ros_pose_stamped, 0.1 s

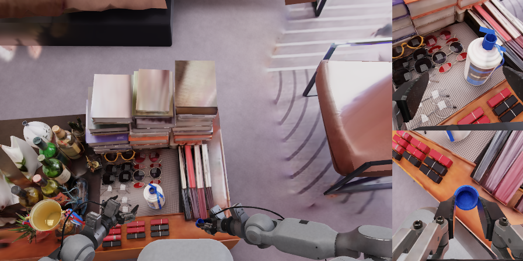R 272 -42 119, 18 61 -77, 63 -68 -39, 28. L 336 237 211, 66 -33 -68, -40 -92 6, 86. Camera 40 -12 1480, 42 -1 -91, 0 -100 1
right_pose: {position: {x: 0.2717, y: -0.0424, z: 0.1193}, orientation: {x: -0.895, y: -0.292, z: -0.190, w: 0.278}}
right_gripper: {position: 0.0278}
left_pose: {position: {x: 0.3362, y: 0.2373, z: 0.2115}, orientation: {x: 0.900, y: -0.174, z: 0.385, w: 0.108}}
left_gripper: {position: 0.0864}

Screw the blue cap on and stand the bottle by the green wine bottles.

right_pose: {position: {x: 0.2899, y: -0.0415, z: 0.1403}, orientation: {x: -0.891, y: -0.251, z: -0.167, w: 0.338}}
right_gripper: {position: 0.0000}
left_pose: {position: {x: 0.3363, y: 0.2102, z: 0.2157}, orientation: {x: 0.865, y: -0.197, z: 0.434, w: 0.155}}
left_gripper: {position: 0.0703}
